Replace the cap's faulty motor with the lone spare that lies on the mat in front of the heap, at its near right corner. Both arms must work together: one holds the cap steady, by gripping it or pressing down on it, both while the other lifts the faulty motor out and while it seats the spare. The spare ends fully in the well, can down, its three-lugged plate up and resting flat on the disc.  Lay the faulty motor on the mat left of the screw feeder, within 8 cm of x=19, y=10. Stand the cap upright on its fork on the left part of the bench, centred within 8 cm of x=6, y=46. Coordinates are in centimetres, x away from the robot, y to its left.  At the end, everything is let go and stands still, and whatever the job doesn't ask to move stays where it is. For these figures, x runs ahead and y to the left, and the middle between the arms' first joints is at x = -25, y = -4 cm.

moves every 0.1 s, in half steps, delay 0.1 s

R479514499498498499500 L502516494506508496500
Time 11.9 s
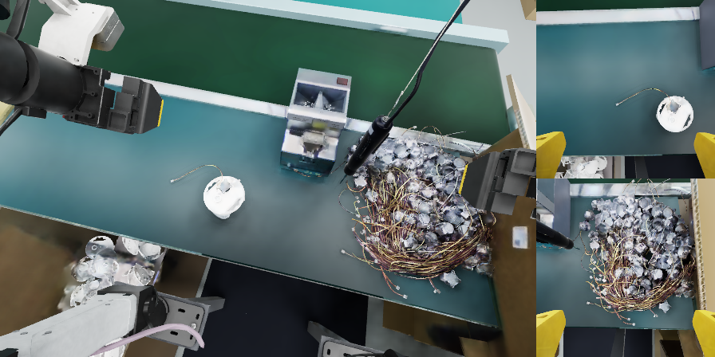C566 R573574279509589546598501478094 L447574312511588547597501475094

R460526498497496501500 L504534489512514492500
R442538495496494500500 L510540478513522488500
R435536490499496497500 L519534473516528485500
R436536489499498497500 L522528476519530484500
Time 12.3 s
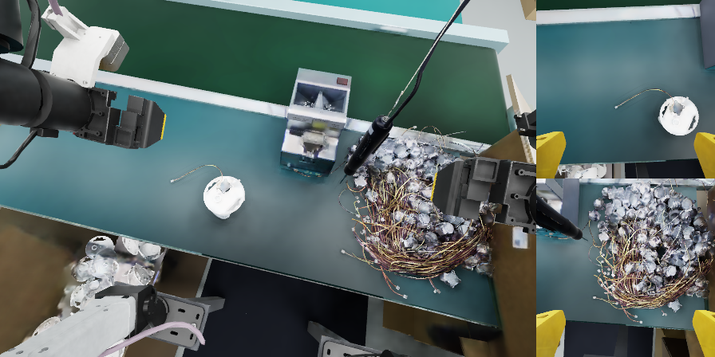C566 R564581279504590542599502485094 L446581310517585550596499471094

R438536489499500497500 L524530477519532484500
R439540492499502497500 L525532479519532484500
R439542492498502499500 L527532480519534484500
R464524493 L525516484516526487500
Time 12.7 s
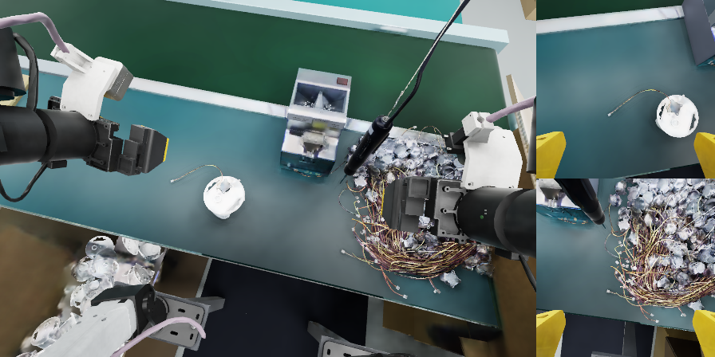C566 R553588278502592540600502491094 L447588308526580554592496462094

R463522497501506498500 L525514484516526487500
R452526503501504498500 L525516486518528486500
R437536502496500499500 L522528481519530484500
R461524500 L522516487518526487500
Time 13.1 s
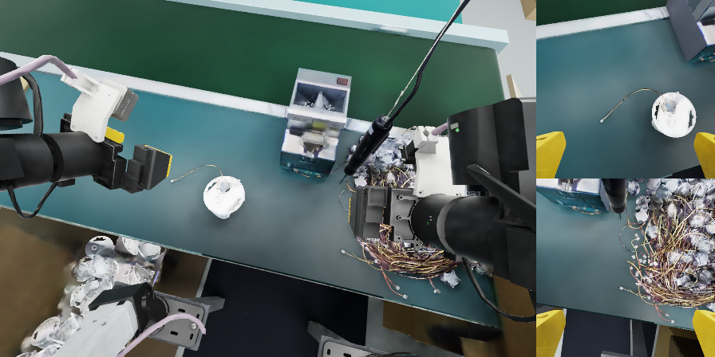C566 R542594278500593537600502495094 L448595305536575556588493452094

R460526509496506499494 L525512486519526488500
R451532516496504499494 L525514486522528487500
R435540518494500498500 L522526481521530484500
R434542522492500499494 L524528481523532483500
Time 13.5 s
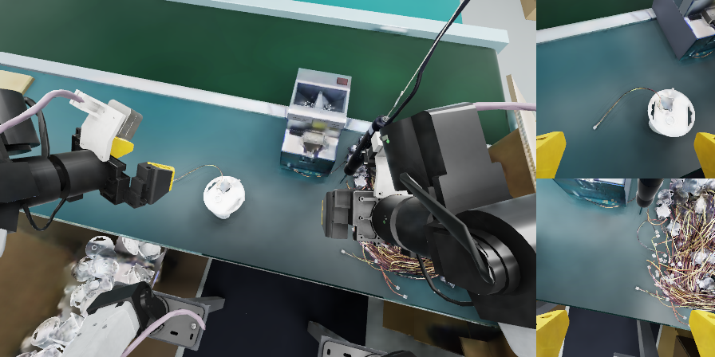C566 R534598279499594535600502497089 L449599303544570557584492446094

R434538526492502499494 L526524482526534482500
R433536530492502499500 L529522481528534483500
R431526536494502500492 L528520483528534483500
R428516543497500501492 L528520483530534483500
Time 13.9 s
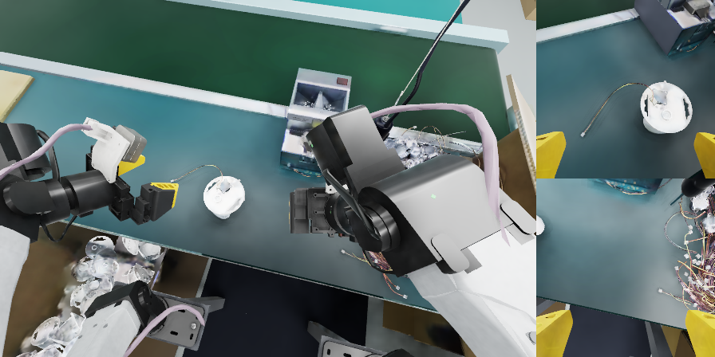C566 R521609282499597525600500501079 L450608300556562555575489435094

R424506553500500504500 L525520486530532483500
R422506554499500504492 L525522486530532482500
R420506553498498506492 L524522488530530482500
R418508552498498506500 L524522488532530482500
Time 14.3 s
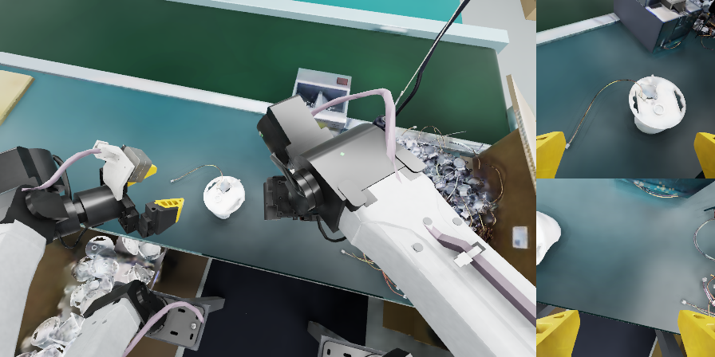C566 R510613289499598520600500504069 L452615297567553552566489426094

R442500536500498506500 L520506493529524485500
R440502535498498506492 L519504494529522485500
R431502540497498507492 L519508496530522483500
R417510545493496506500 L520520493529522481500
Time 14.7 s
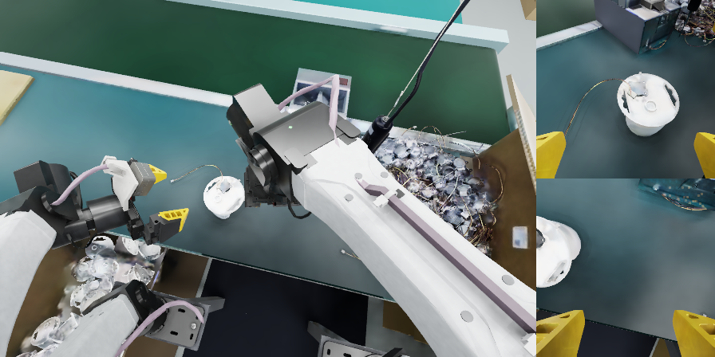C566 R501615295498598518600501506061 L454620295576545547557490418094

R441508527493498506500 L515508495527516485500
R438508528495496507492 L517506500529516485500
R437504532495496507492 L518506505530516483500
R431506536495496507500 L520512503526514482500
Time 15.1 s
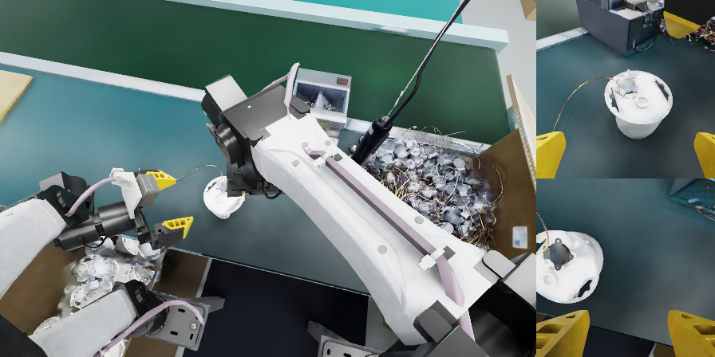C566 R491618301497599514600502508054 L456626294582537543549491413094

R438512528493496506500 L518506505526512482500
R457504518498498506500 L516494504522508487500
R462498516500500506494 L517496506522508487500
R465496514499500504494 L518496509520506486500
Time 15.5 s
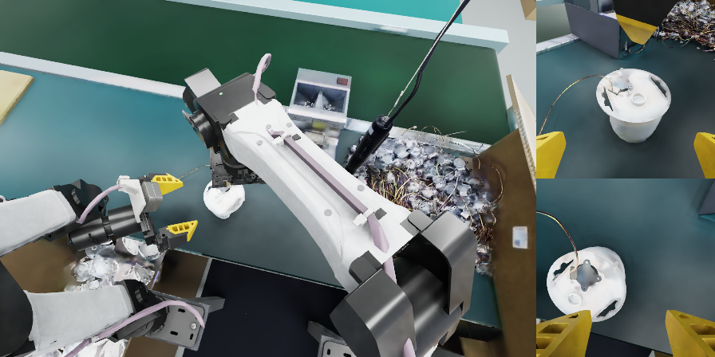C566 R485621303496599510599503510051 L458629294586531541544495410094

R462498516 L521500508515506482500
R465504514499498504500 L519496505513506483500
R470502512 L517494506513504483500
R472500511 L514494508514504486500
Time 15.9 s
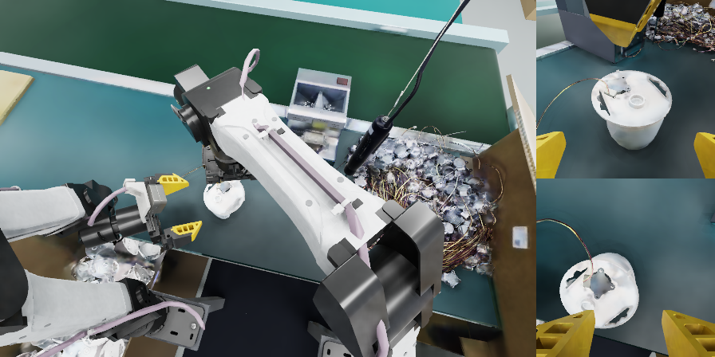C566 R481622306496600509599503511049 L460632295589526538540496409094

R472498511499498504500 L514494508512504485500
R471500508 L514494508512504485500
R474500507 L509490510513502488500
R479498505 L505486510512500490500
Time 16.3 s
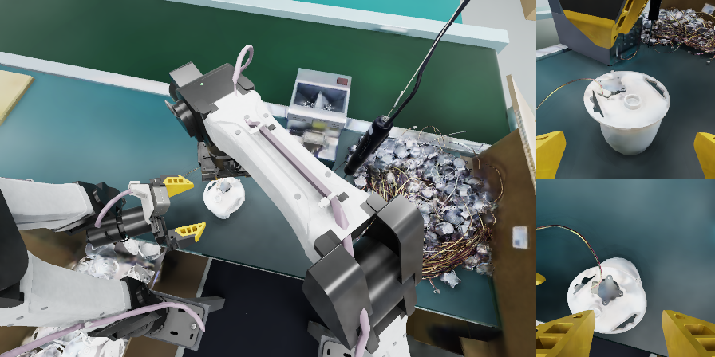C566 R479623307495600508599504511049 L462633295591522536538495408094

R484496503 L502482511512498492500
R486494503 L502482511511498493500
R487496501 L502482511509498493500
R486496503 L503482510509498493500
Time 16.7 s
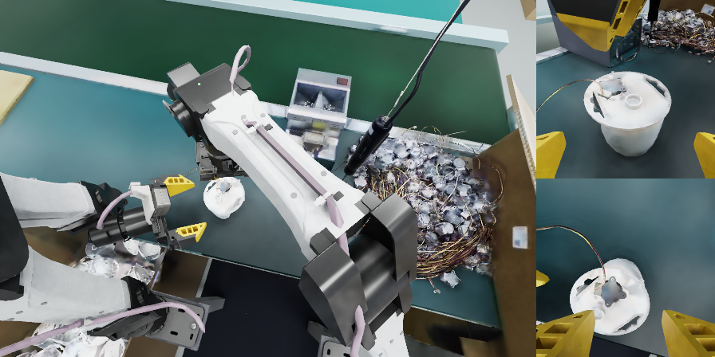C566 R478623307495600508599504511049 L462633295591520537538497407094

R489498500 L502484507507498494500
R494500500 L500490506506500496500
L500494504
L499496504
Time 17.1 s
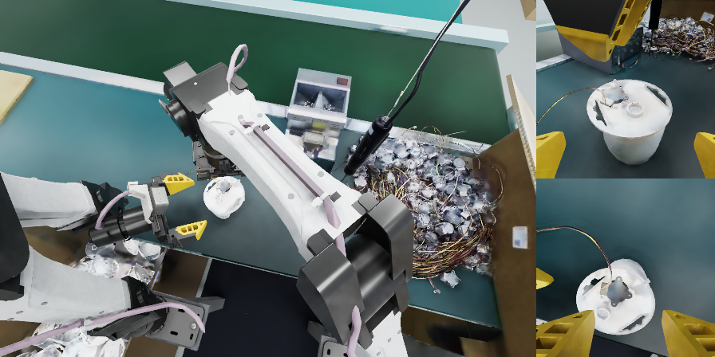C566 R477623307494600508599505512049 L462631295591516538538498408094

L498500506
L499502504
hold
hold
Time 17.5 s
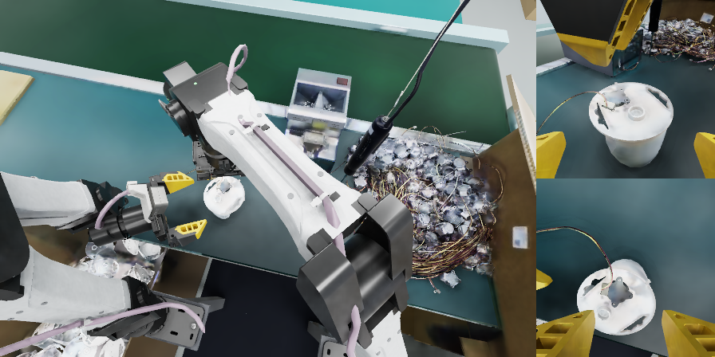C566 R477623307494600508599505511049 L462631296591516538538499408094

hold
hold
hold
hold
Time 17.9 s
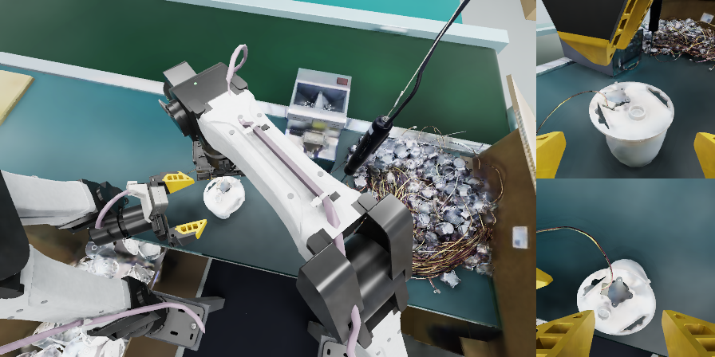C566 R477623307494600508599505511049 L462631296591516538538499408094

L508508501501498496500
L516514504503498493500
L523510490487496484500
L526502482474496477500
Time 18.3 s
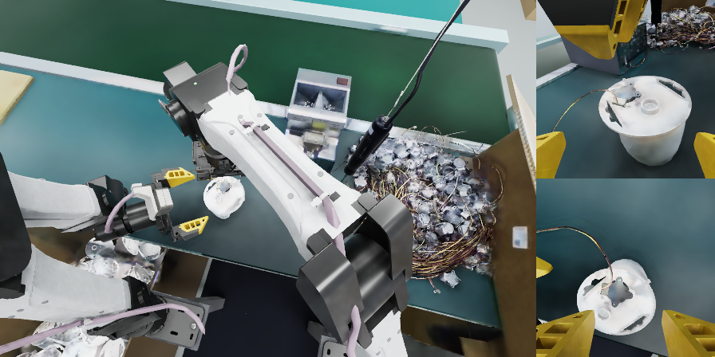C566 R477623307494600508599505511049 L463634299591515539537514408094

L523498483471496476500
L524500481467496475500
L521502478462496475500
L522506476454496474500
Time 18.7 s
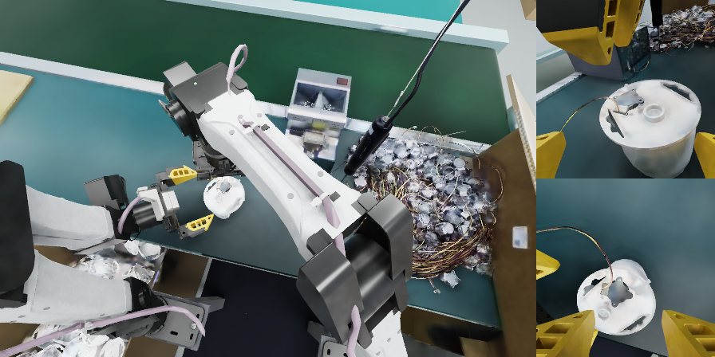C566 R477623307494600508599505511049 L465633301591510541538522410094

L524512477452496475500
L519512477455498479500
L512516479450496479500
L506512483463496486500
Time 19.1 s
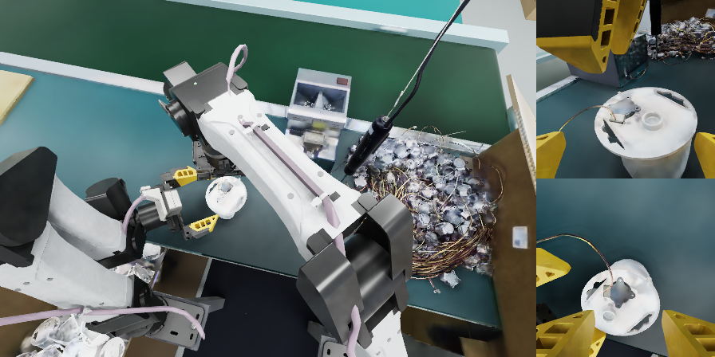C566 R477623307494600508599505511049 L467634300592507540539510408094

L505508487473496492500
L505506487481496495500
L505506487486496497500
L500504494492496499500
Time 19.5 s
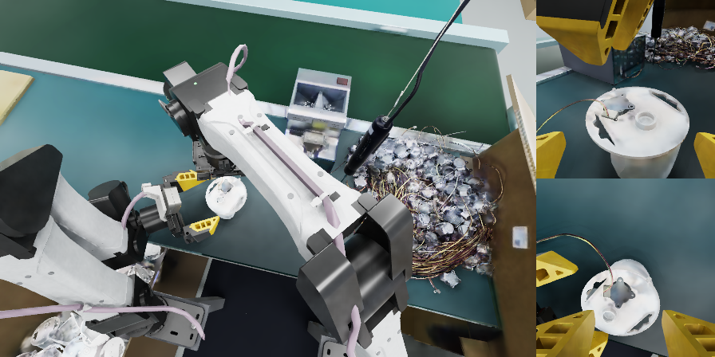C566 R477623307494600508599505511049 L468634298592507539539501408094

L499504497494496500500
L500504500
hold
hold
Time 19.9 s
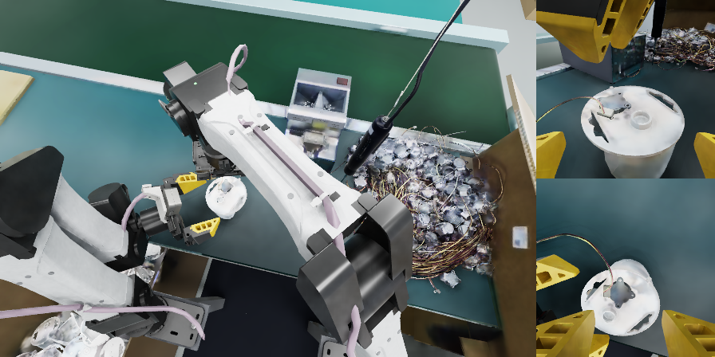C566 R477623307494600508599505511049 L468634298591508541541499409094

hold
hold
hold
hold
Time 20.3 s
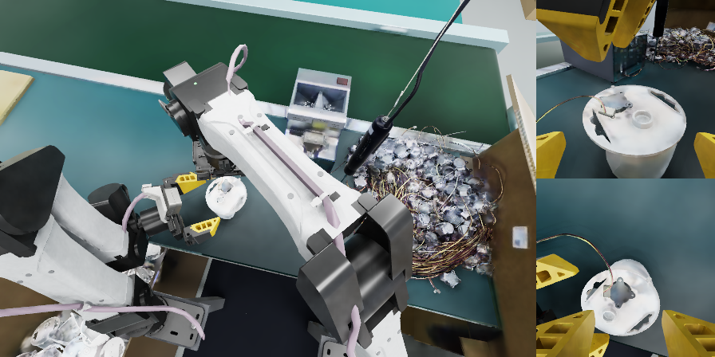C566 R477623307494600508599505511049 L468635298591508541541498409094

hold
L504500501500504500500
L509502504500506500500
L512498507504508501500
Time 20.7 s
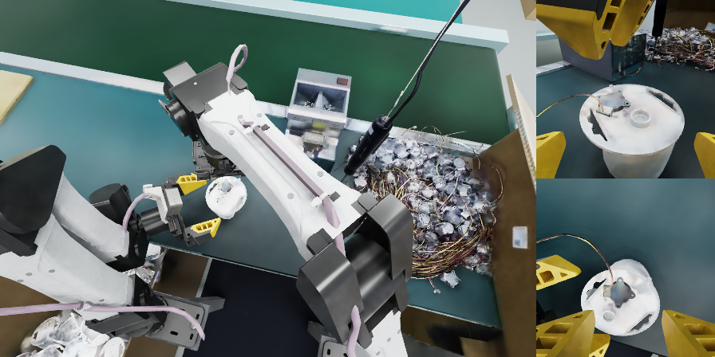C566 R477623307494600508599505511049 L469635297591509540540496409094

L510496512506508500500
L509496516506506500500
L510498519503506499500
L511500515498508499500
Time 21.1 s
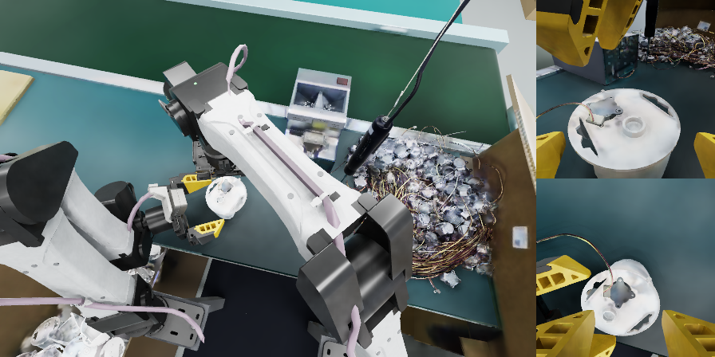C566 R477623307494600508599505511049 L471635297593508535535500406094

L511500517496506499500
L504496517
L501494515
L498498512
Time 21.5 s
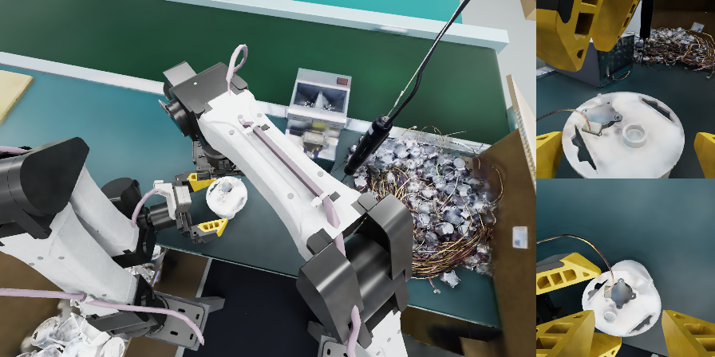C566 R477623307494600508599505511049 L473635298594508532533497406094

L498498512
L498498512
L498498512
L498498510
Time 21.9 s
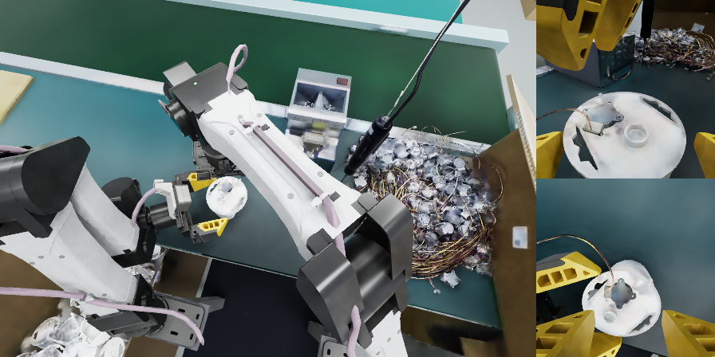C566 R477623307494600508599505511049 L473635298594508532533497406094

L499498508
L499500504
hold
hold
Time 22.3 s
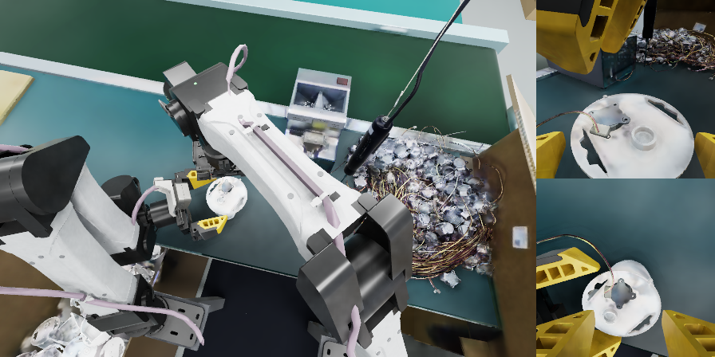C566 R477623307494600508599505511049 L473635299594508533533498406094

hold
L501500498
L502500494
L502500494
L503500493
L503500493
L503502493
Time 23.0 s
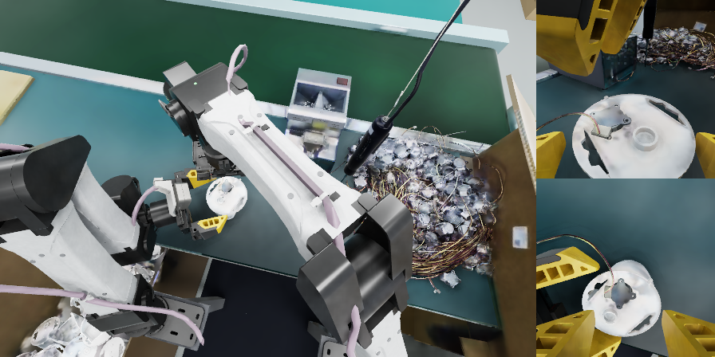C566 R477623307494600508599505511049 L473635300594507533533500406094

L503502493
L503502493
L501502492
L501500492
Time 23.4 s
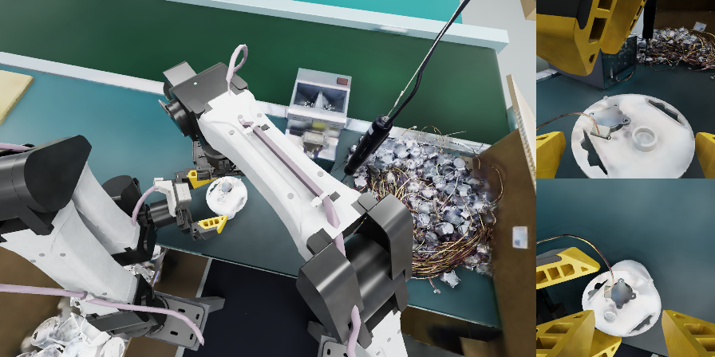C566 R477623307494600508599505511049 L473635299594508533533499406094

L501500496
hold
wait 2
R494512493494500498500 L500498500500500500494
R489524489489500494500 L500498500500500500494
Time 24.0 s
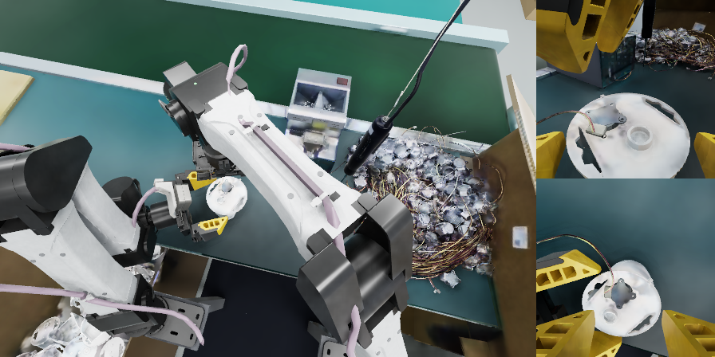C566 R477623307495600507599505511049 L473635299594508533533498406091

R486526491489500494500 L500498500500500500488
R486528491491502495500 L500498500502500501488
R488522493495502496500 L500498500502500501488
R489518496497502497500 L500498500502500501494
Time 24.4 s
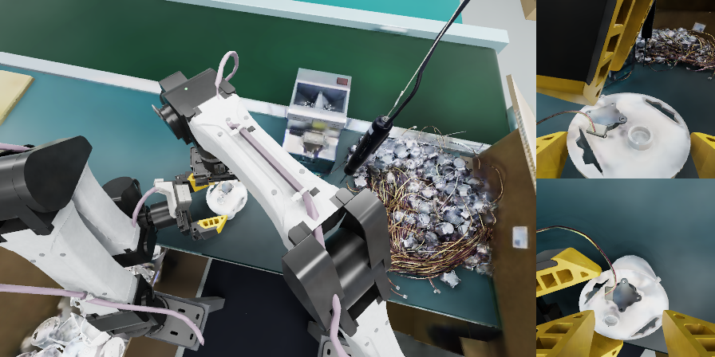C566 R476627305499600502599501512049 L473635299594508533533498406086

R491518495495502496500 L500498500502500501494
R495514496 L500500500502500501494
R496514500 L500500500502502501504
R497514501
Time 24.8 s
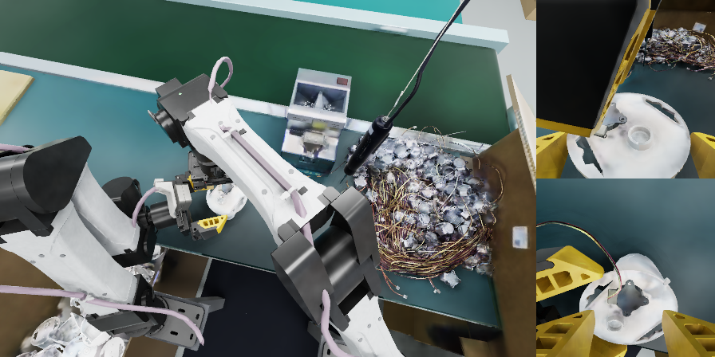C566 R475630304501600499599500512049 L473635299594508533533497406086

R497518501
R498518499
R501518496
R502516494
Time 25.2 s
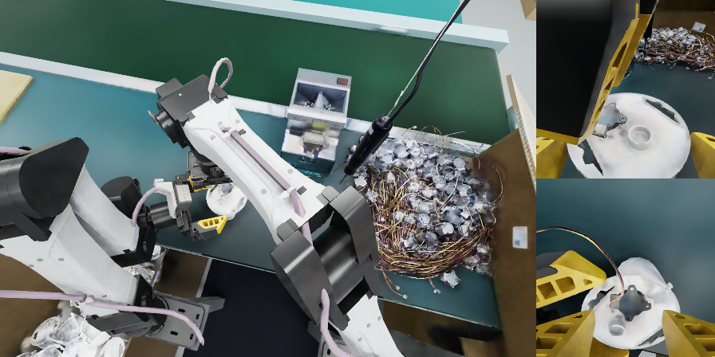C566 R474630305500600500599500512049 L473635298594508533533498406086

R502516494
R504516495
R504516495
R504514495
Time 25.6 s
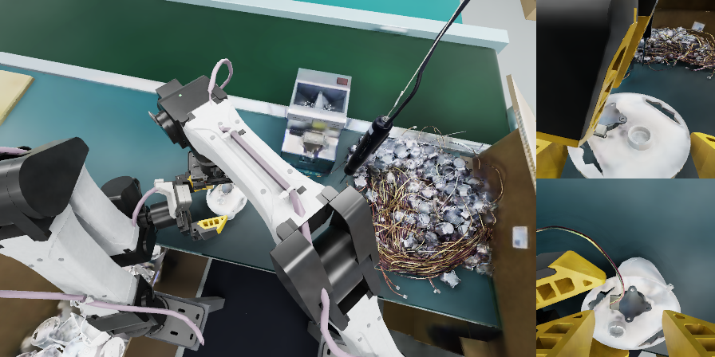C566 R474630305500600500599500512049 L473635299594508532532498405086

R501508496
R501504498
hold
hold
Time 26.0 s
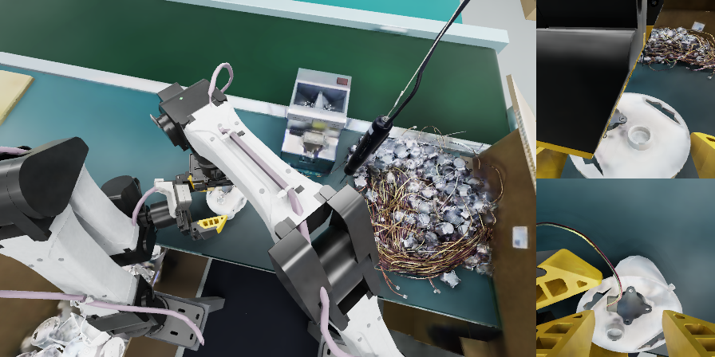C566 R475632304501600499599499511049 L473635299594508532532498405086

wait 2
R506502502
R509504504
R509502504
R509498505
R506496507
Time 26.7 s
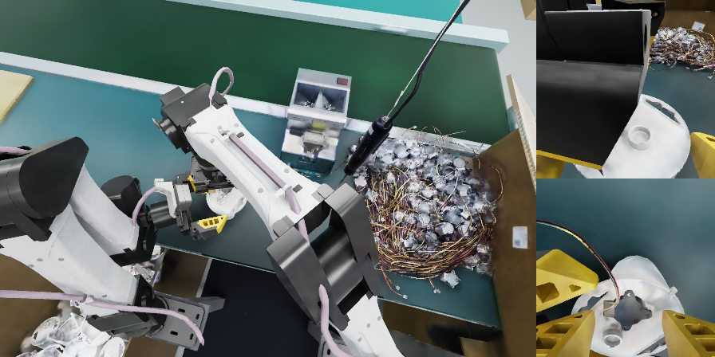C566 R475634304501600498599499511049 L473635299594508532532498405086

R505496504
R505496504
R505496504
R505496504
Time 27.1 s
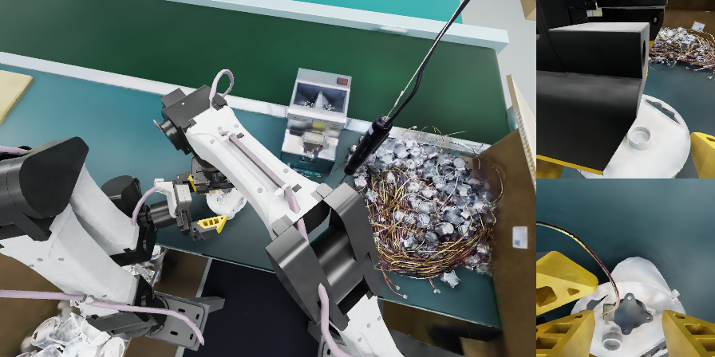C566 R475634304501600498599499511049 L473635299594508532532498405086

R500500500500500500500
hold
R503498503
R503496503
R503494503
R503492503
R503490503
R505488504
R504486506
R502484505
R502484505
R502486507
R502488507
R502490507502500501495
R501490509503500503495
R501490509503500503492
R500490506502500501492
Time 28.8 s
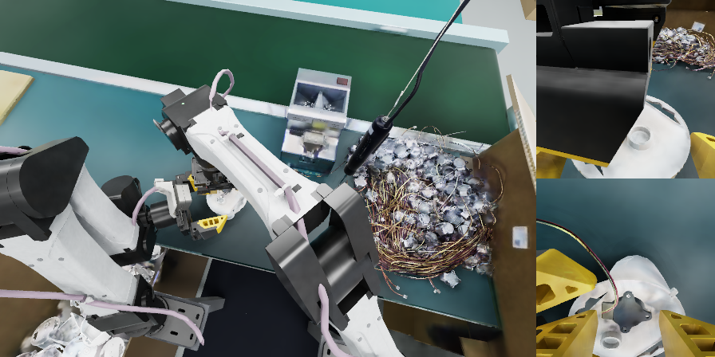C566 R475634303502600498599498511043 L473635299594508532532498405086

R500490504502500501492
R499490508503500503492
R499492508503500503492
R499492504502500501492
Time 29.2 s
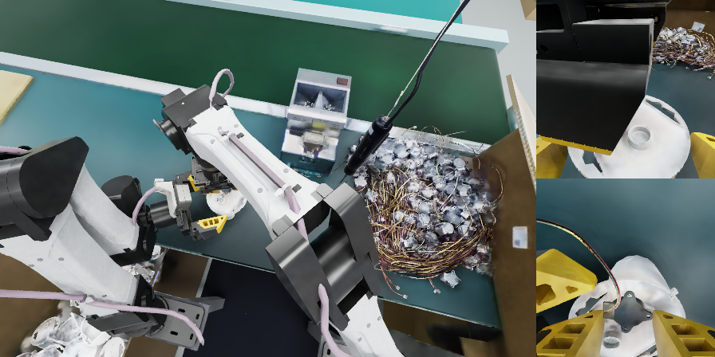C566 R475634303502600498599498511034 L473635299594508532532498405086

R500492504502500501495
R498492506502500501495
R499496504502500501506
R499498504
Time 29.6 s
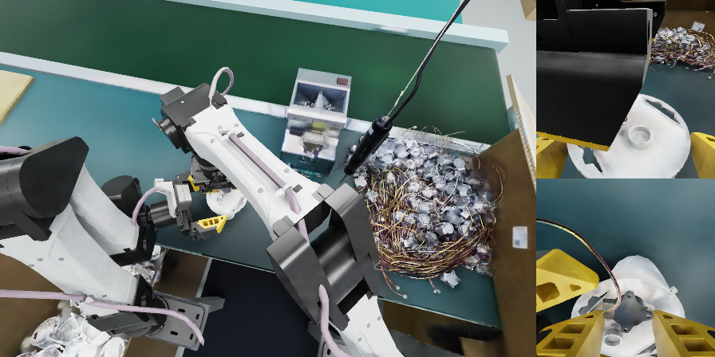C566 R475633304501600498599499511034 L473635299594508532532498405086

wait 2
R500498500
R500494500
R500486500
R500478500
R499462513506500507500
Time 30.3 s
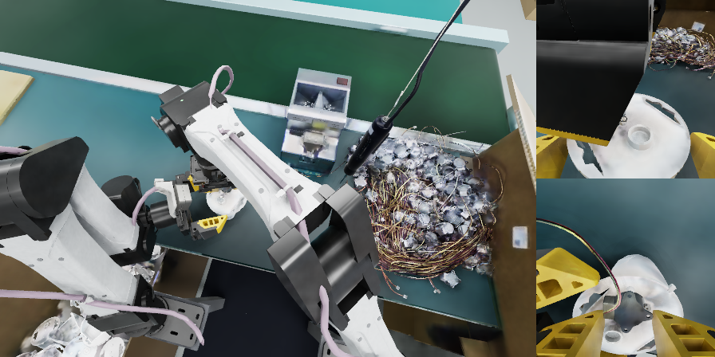C566 R475631304501600498599499511034 L473635299594508532532498405086

R499450521511500511500
R503456548517500513500
R508462574522500515500
R511472590526498516500
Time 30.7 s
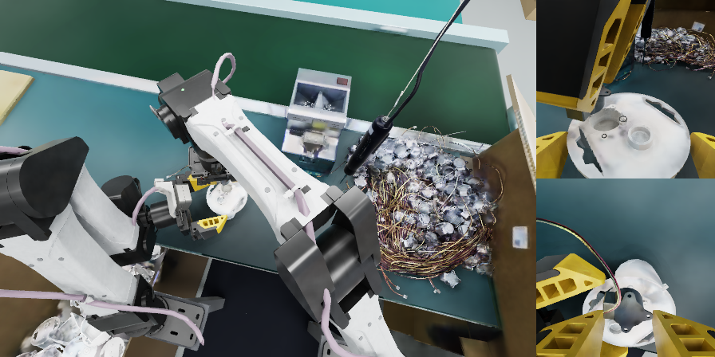C566 R474626310496600505599504510034 L473635299594508532532498405086

R510486564515498510500
R518508554509496504500
R522528560507494503500
R531544570508494501500
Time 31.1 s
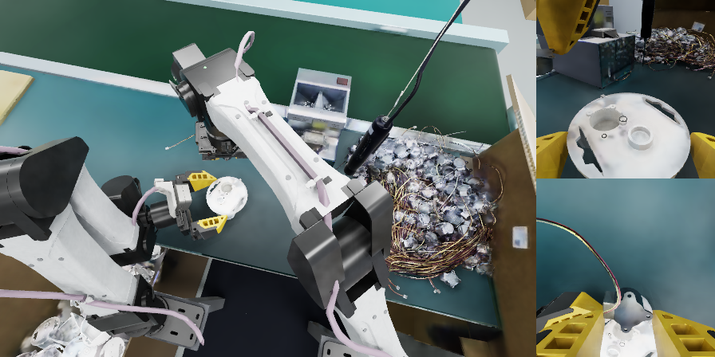C566 R476624320490598515599509510034 L473635299594508532532498405086

R529538554504496500500
R529540547504496500500
R526540550506496500500
R530546550505496498500
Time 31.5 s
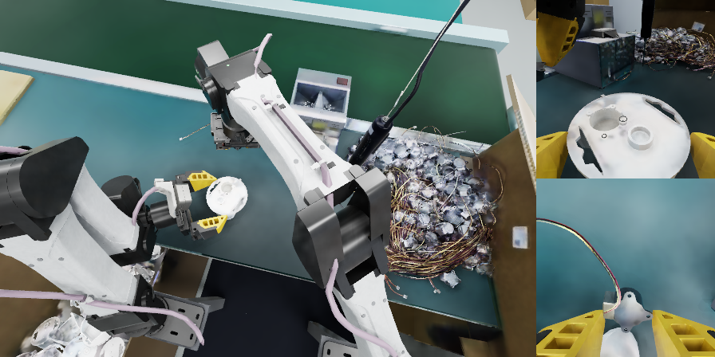C566 R481629330488597520599510510034 L473635299594508532532498405086

R534552541
R522550532
R509540523
R503534516
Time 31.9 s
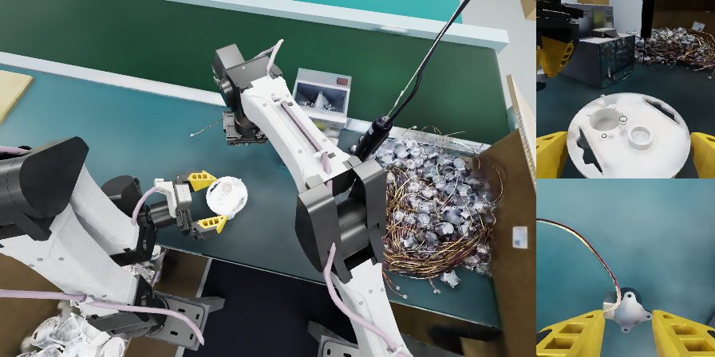C566 R485637337489597520599509510034 L473635299594508532532498405086

R502530511
R506532507
R509536505
R509536504
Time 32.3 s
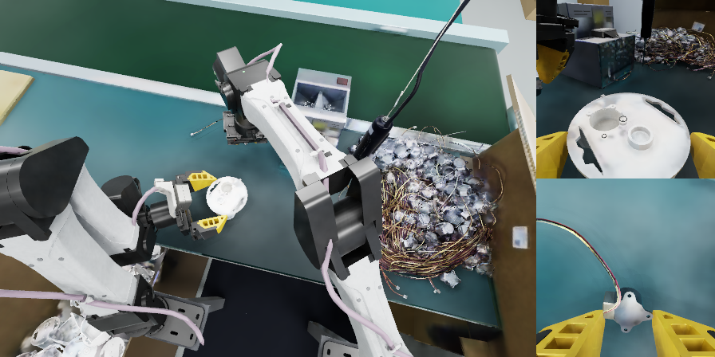C566 R484639339488597522599509511034 L473635299594508532532498405086

R510540502
R510540502
R510536497
R510532495
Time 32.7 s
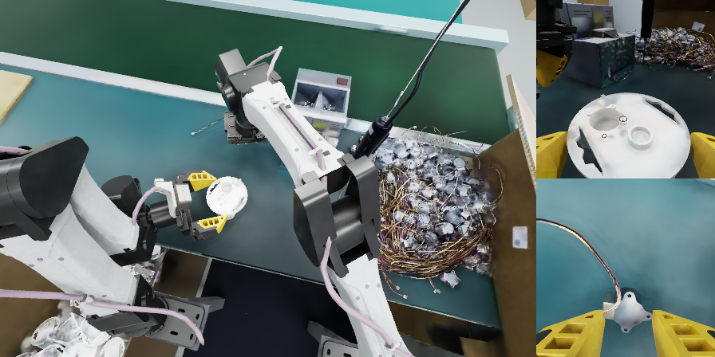C566 R485641340488597522599509511034 L473635299594508532532498405086

R508526495
R508524495
R509524493
R509524493
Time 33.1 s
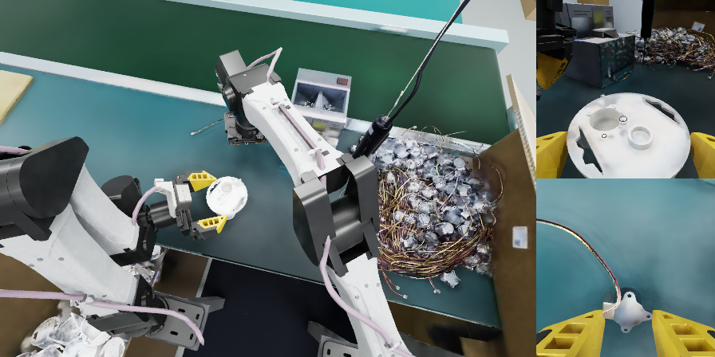C566 R485642340488597523599509511034 L473635299594508532532498405086

R509524493
R507520494
R504512495
R501504498
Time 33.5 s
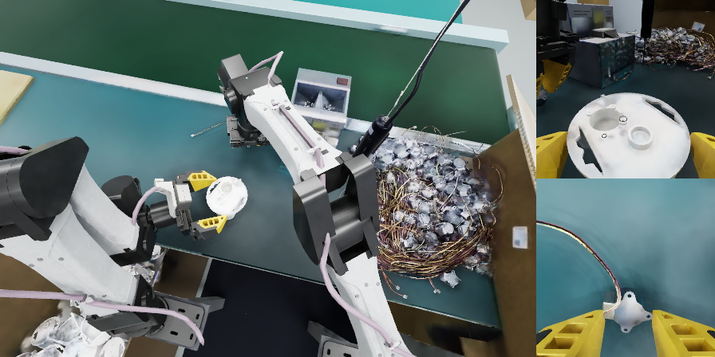C566 R486645339490597520599508512034 L473635299594508532532498405086

hold
hold
hold
R497498501502500501515
R497498501502500501515
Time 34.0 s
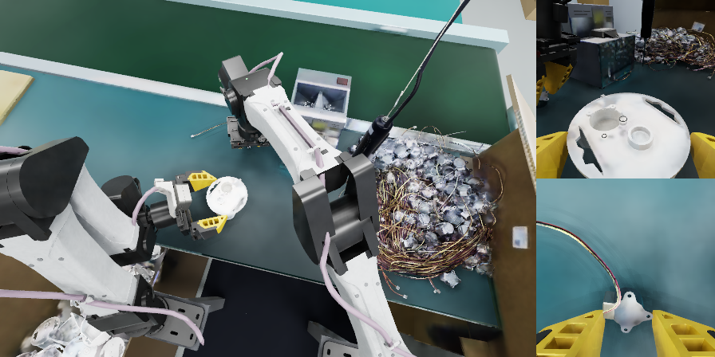C566 R486645340490597521599508512039 L473635299594508532532498405086

R501500498500500500509
hold
R500496500
R500494500
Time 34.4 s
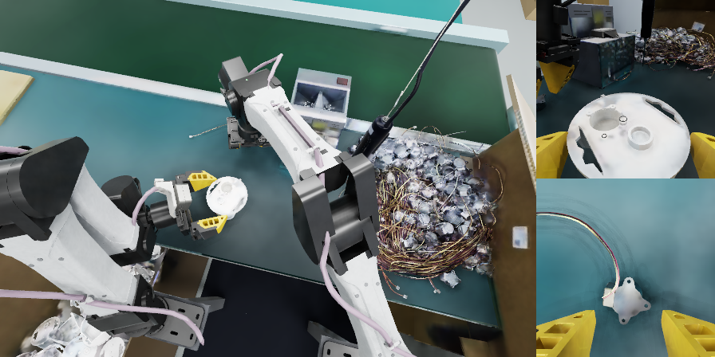C566 R486645339490597520599508512048 L473635299594508532532498405086

R502466494
R504438489
R515406465503508503500
R518370453511516511500
R524368436514522514500
